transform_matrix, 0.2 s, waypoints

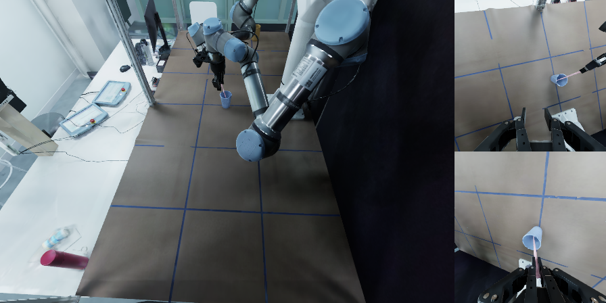R 477 -47 222, -46 27 -85, 3 -95 -31, 8. L 444 244 363, -5 -14 -99, -24 -96 15, 44. Camera 373 1119 1013, 2 -57 -82, -100 -3 -1
right matrix: 0.889 0.030 -0.456 0.477 0.168 -0.949 0.265 -0.047 -0.425 -0.313 -0.849 0.222; gripper: 0.008
left matrix: 0.970 -0.236 -0.052 0.444 -0.241 -0.960 -0.141 0.244 -0.017 0.149 -0.989 0.363; gripper: 0.044

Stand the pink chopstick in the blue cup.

right matrix: 0.890 0.030 -0.455 0.476 0.167 -0.950 0.264 -0.048 -0.424 -0.311 -0.850 0.208; gripper: 0.000
left matrix: 0.970 -0.236 -0.052 0.444 -0.241 -0.960 -0.140 0.244 -0.017 0.148 -0.989 0.363; gripper: 0.045
